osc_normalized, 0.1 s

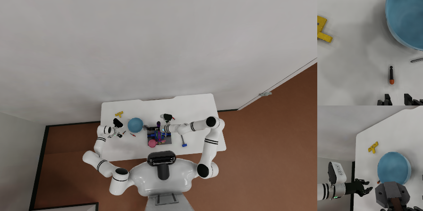R 313 73 258, 18 73 -66, 6 -68 -73, 14. L 332 368 62, 5 -5 -100, -72 -69 -1, 29. Camera 74 11 1396, 36 -2 -93, -10 -100 -1

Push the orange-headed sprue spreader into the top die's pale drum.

[0.000, 0.000, 0.000, 0.000, 0.000, 0.000, 1.00, 0.017, -0.005, -0.038, 0.000, 0.000, 0.000, 0.01]
